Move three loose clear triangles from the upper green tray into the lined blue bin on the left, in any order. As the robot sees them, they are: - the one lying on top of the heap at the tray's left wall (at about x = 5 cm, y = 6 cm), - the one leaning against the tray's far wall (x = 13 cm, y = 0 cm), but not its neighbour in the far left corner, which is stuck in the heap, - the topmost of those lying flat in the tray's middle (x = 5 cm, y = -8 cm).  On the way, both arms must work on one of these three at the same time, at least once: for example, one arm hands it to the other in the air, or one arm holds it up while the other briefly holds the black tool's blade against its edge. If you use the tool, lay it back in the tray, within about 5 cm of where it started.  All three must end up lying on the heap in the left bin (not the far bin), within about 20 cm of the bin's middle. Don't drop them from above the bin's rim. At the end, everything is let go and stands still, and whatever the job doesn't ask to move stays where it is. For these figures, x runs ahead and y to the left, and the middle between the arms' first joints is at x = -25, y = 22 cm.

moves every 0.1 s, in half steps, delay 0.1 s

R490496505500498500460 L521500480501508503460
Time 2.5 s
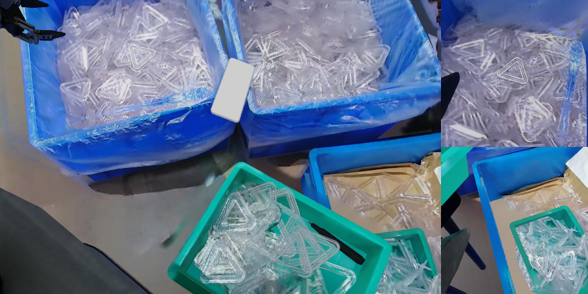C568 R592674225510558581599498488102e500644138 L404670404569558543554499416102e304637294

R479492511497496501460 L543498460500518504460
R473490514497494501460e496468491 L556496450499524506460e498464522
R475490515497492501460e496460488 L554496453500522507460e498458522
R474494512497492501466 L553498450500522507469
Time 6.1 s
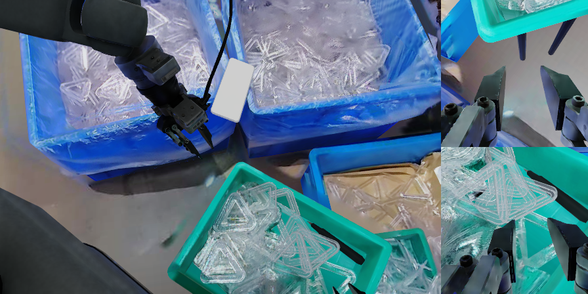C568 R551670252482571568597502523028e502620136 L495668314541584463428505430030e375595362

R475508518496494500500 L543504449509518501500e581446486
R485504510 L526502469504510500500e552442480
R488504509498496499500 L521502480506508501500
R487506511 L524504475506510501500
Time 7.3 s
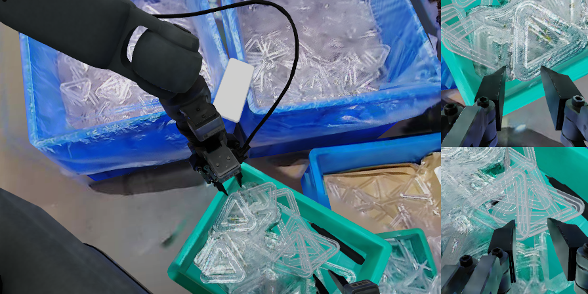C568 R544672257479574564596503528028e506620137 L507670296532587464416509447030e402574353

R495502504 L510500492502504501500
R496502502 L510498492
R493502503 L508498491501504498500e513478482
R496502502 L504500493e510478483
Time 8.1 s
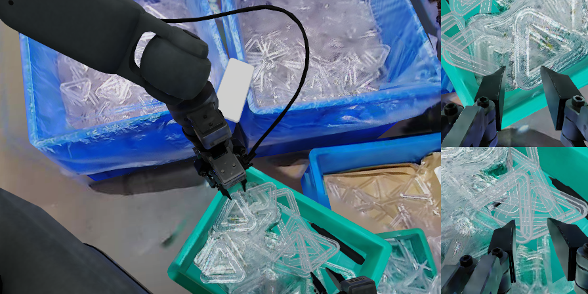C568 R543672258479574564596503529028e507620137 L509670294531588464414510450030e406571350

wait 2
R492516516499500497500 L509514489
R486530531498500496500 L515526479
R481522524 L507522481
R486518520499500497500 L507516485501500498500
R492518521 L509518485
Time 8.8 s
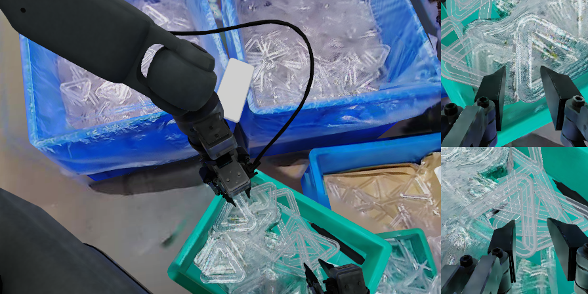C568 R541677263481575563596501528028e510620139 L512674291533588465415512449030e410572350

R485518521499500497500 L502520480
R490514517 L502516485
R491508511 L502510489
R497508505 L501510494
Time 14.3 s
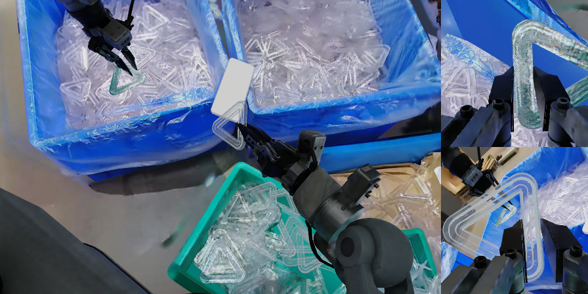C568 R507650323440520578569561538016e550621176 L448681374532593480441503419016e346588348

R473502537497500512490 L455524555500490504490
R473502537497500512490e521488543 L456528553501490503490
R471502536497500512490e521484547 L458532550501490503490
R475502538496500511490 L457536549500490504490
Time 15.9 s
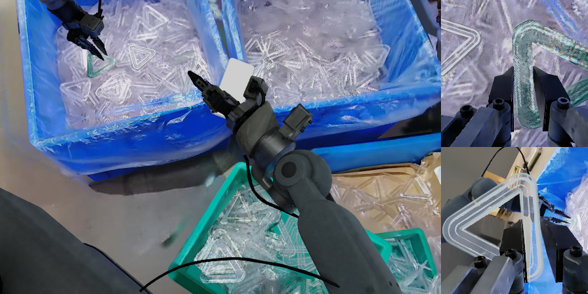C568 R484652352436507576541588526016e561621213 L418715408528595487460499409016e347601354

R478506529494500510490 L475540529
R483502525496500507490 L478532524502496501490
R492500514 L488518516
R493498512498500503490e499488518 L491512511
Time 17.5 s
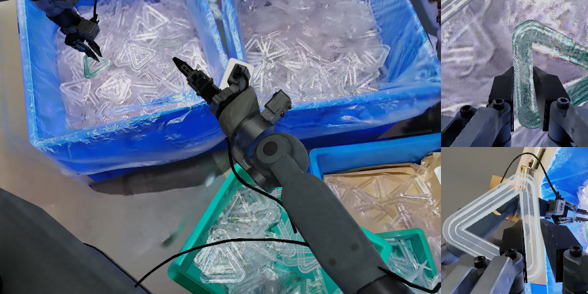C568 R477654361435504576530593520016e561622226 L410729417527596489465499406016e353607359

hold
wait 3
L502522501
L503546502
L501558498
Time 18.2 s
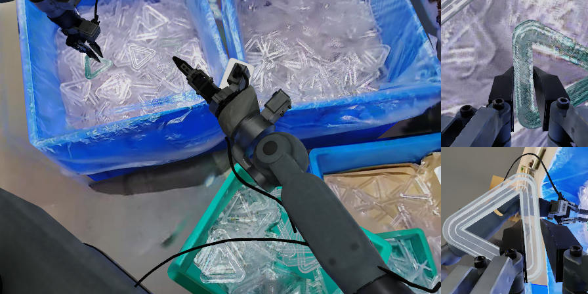C568 R476654361435504576530593520016e561622226 L410731417527596489465500406016e354608359

L500558500
L499544502
L497532501
L501520503
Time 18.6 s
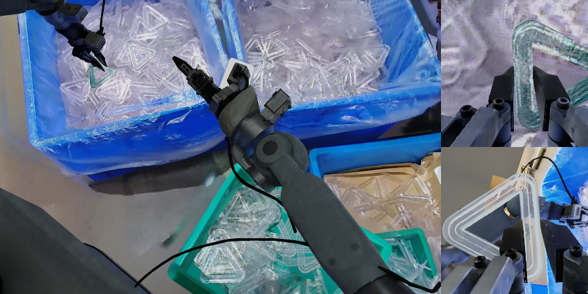C568 R476654361435504576530593520016e561622226 L410741416527596489465499407016e358613362

L502514501
L501506503498500499515
L501502503498500499515
L501500503500500500512
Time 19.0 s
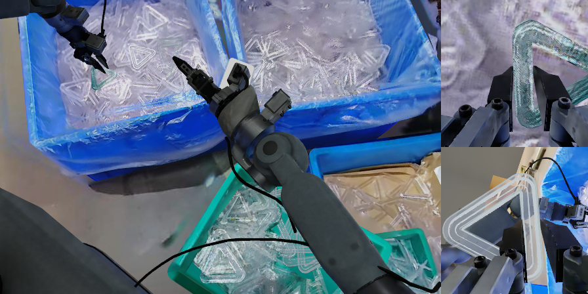C568 R476654361435504576530593520016e561622226 L410744417527595488465499406026e359614362

hold
hold
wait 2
L503472499
L501444498
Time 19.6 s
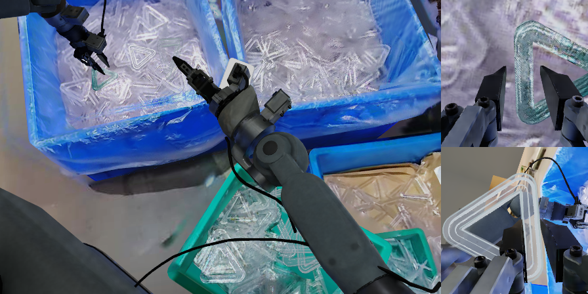C568 R476654361435504576530593520016e561622226 L410742417527596488464498407029e358613362

L508426498499500495500
L513424489496500491500
L522422483492498486500
L529422478489498479500
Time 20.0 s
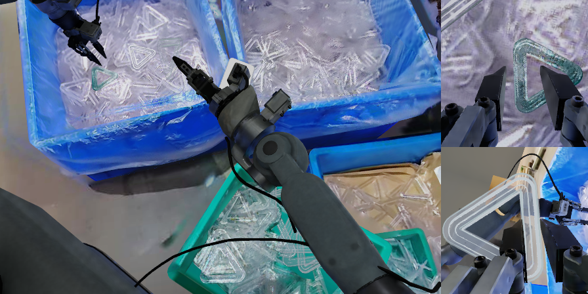C568 R476654361435504576530593520016e561622226 L412728415531594486464498407029e353608359

L534422478490498478500
L532422477489496479500
L536420475487496478500
L535422477487498478500
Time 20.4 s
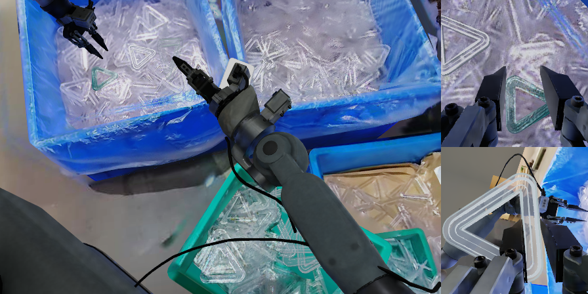C568 R476654361435504576530593520016e561622226 L419712410545587479466495406029e346607355

L533426476488498477500
L534428474488496477500e467512480
L532438470487498478500
L535440469488498477500
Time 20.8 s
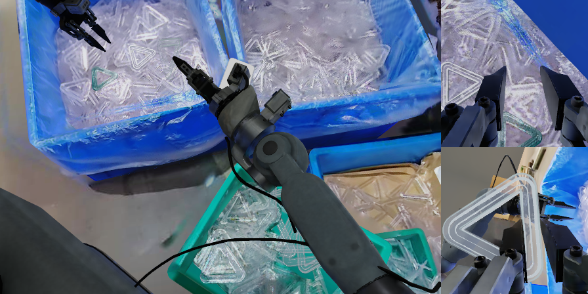C568 R476654361435504576530593520016e561622226 L427696404561574472467491406029e340608351

L531446467488498477500
L531450465487498478500
L532452463487498478500
L533452461487498476500
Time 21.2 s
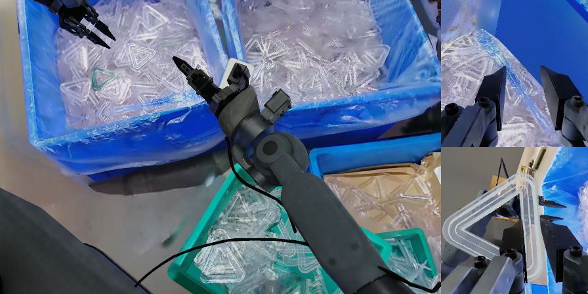C568 R476654361435504576530593520016e561622226 L432686398571562468467489406029e336610349

L532456458485498475500
L533458457485498475500
L532462454485498475500
L532464454485498475500
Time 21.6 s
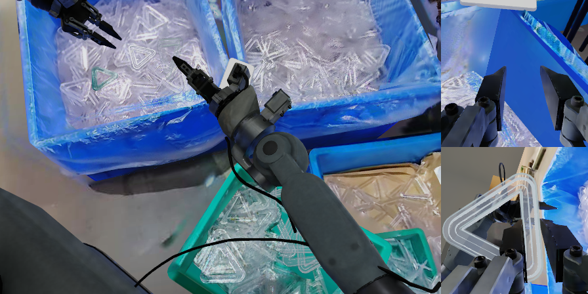C568 R476654361435504576530593520016e561622226 L439676390582544464467485407029e332613346

L533466452483498474500
L533466452483496474500
L533468452485496475500
L533464452485498475500
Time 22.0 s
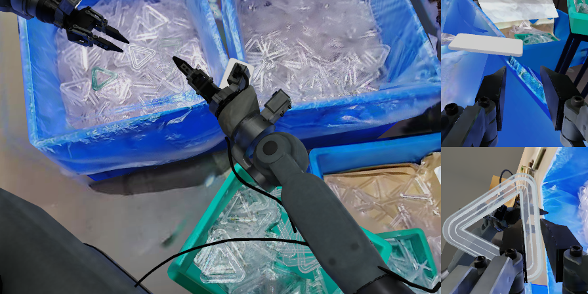C568 R476654361435504576530593520016e561622226 L447667381590520462466481408029e329616343

L533464452485498475500
L533464452483498474500
L532466451483498474500
L532470451485498475500
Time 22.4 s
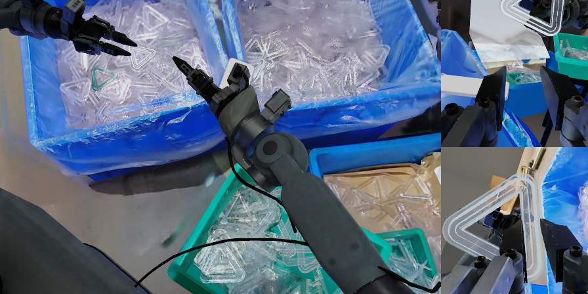C568 R476654361435504576530593520016e561622226 L454659373593500463464479409029e328618343

L533468450485498475500
L535468449482500475500
L534468451482500475500
L533468450484498476500
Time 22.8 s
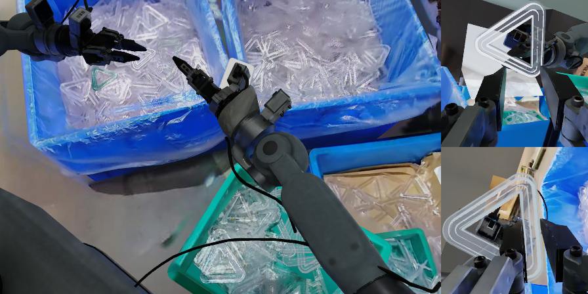C568 R476654361435504576530593520016e561622226 L461651363591476467461476411029e331618346

L520482467490500485500
L507498485
Le495508497
L498502503e492506493
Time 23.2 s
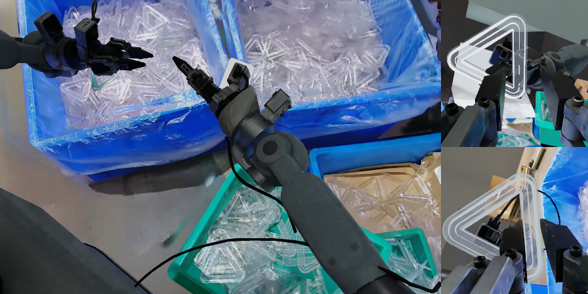C568 R476654361435504576530593520016e561622226 L464648358589468467459475412029e334619348

L497502505
L498502503
L498502503
L498502503
L498502503
L498502503
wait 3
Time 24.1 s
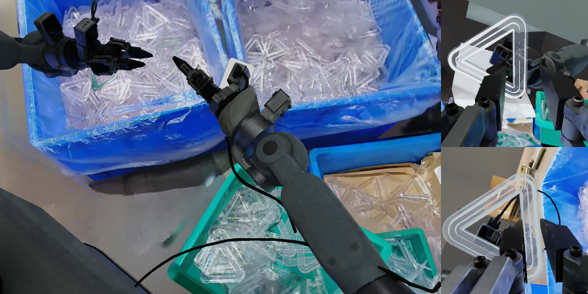C568 R476654361435504576530593520016e561622226 L464649359589468468459475412029e333620348

hold
L515496498501498503500
L527492493
L527486486500498500500
L523488488
L513490489
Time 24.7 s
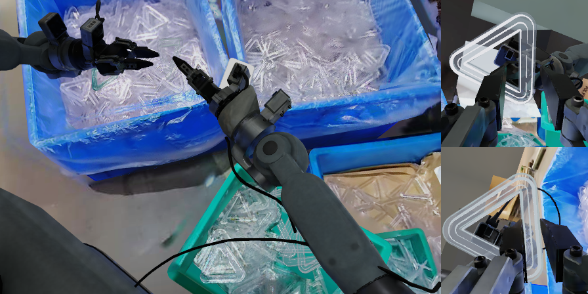C568 R476654361435504576530593520016e561622226 L468648358591470470462474411029e334619348

L512492491
L514492492e502510501
L517492491e502512501
L511494493
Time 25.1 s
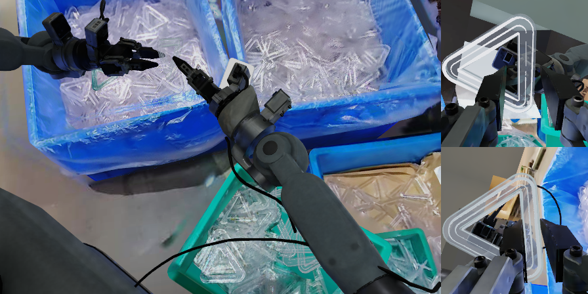C568 R476654361435504576530593520016e561622226 L471647357591470470462474411029e335620349

L511494493
L512494491
L509496493500502500471
L503496495500502500471
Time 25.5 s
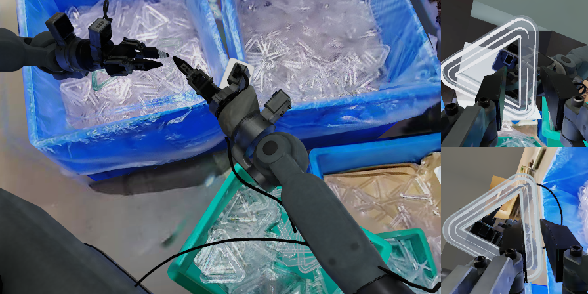C568 R477654361435504576530593520016e561622226 L473646357590470470462474411023e335620349

L501496498501500498482
L503498499501500498485
L502498501500500500485
L500498500500500500485
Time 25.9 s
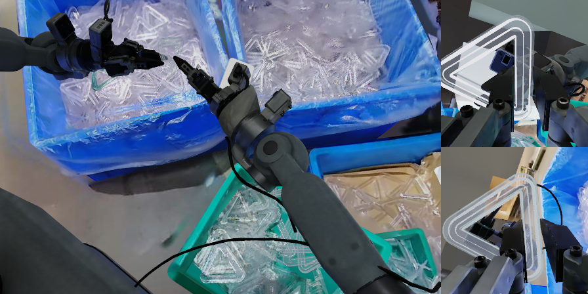C568 R477654361435504576530593520016e561622226 L473646356590470470461474411016e335620349

hold
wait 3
R498500499500500500514
R498500499500500500511
R498500499500500500509
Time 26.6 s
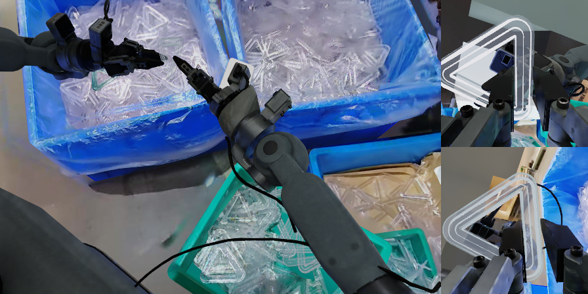C568 R476654361435504576530593520020e561622226 L473646356590470470462474411016e335620349

R504502500
R503502502
R503502502
R503502502
R521500480 L482502522
R540498461 L463506543501500503490
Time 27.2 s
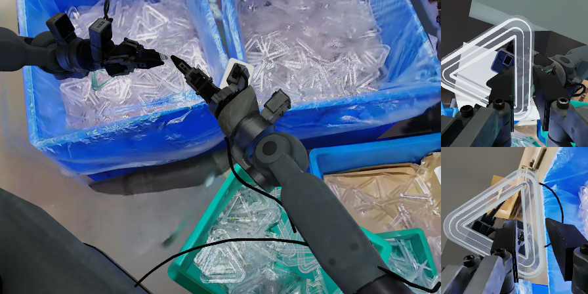C568 R477653359435504576530593521025e561621223 L472646357590469469460474412016e334620348

R548498454500498493500 L458526554508498514490
R542498453498496487500 L461538549513500524490
R546498455501494479500 L467542539516502531490
R544502454501490471500 L473544533517502534490
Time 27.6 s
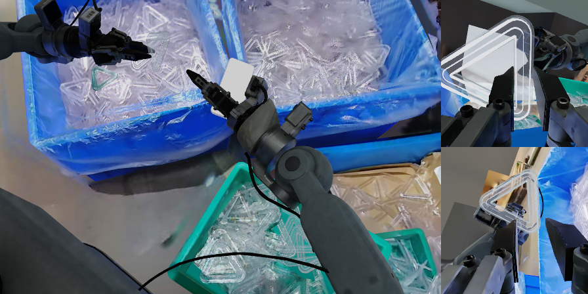C568 R485653350433509574536591521025e561619213 L465652365593484466463475411016e331620345

R548500459501490468500 L477542531515500533490
R550500463502492466500 L478542529515500533490
R550502463502492466500 L478542529518502532490
R549500462501490468500 L478540529518502532490
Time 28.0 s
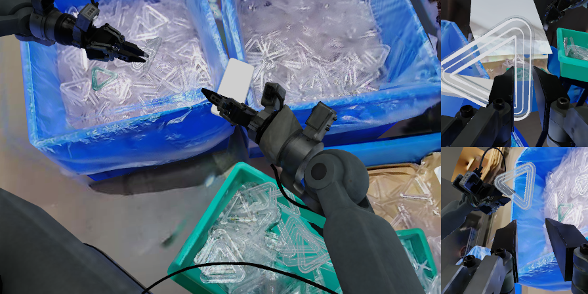C568 R493655341431525568554580526025e560614204 L460663369593512464468476408016e327620341

R549498462502490469500e489468468 L477542531517502534490
R549498462503490467500e489466468 L478542529517502534490
R548502459502490466500 L479540527517502534490
R548500459501492468500 L480542525518502532490
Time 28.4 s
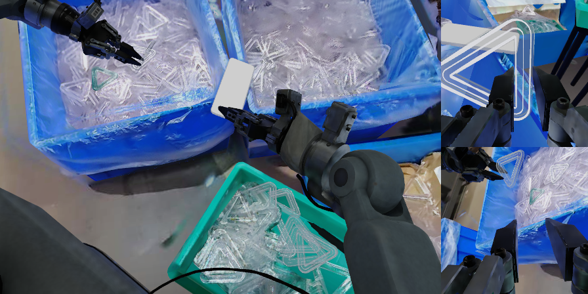C568 R502656331433541562570564532025e558609197 L455673374585539465471480406016e326619341

R548502459501492468500 L479542527518502532490
R545502457503490467500e482462468 L477546526515502533490
R542504453502488469500 L476544528515502533490
R543504451501490468500 L475548527517502534490
